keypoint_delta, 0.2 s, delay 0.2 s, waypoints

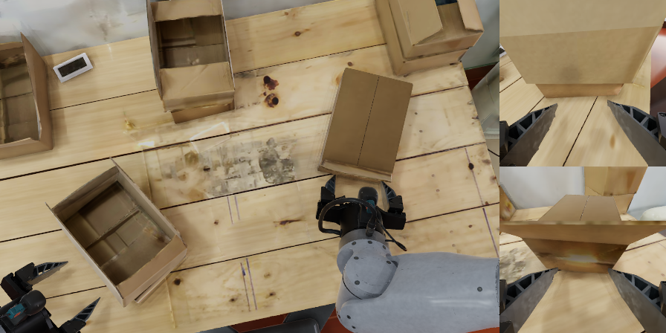R 186 1043 229, 11 62 78, 99 0 -13, 78. L -279 1025 54, 54 65 54, 70 0 -71, 78. Camera 1071, 0 97 24, 100 0 0

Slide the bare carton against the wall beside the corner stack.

R499499504498499501506501496 L497499504499502498500502498
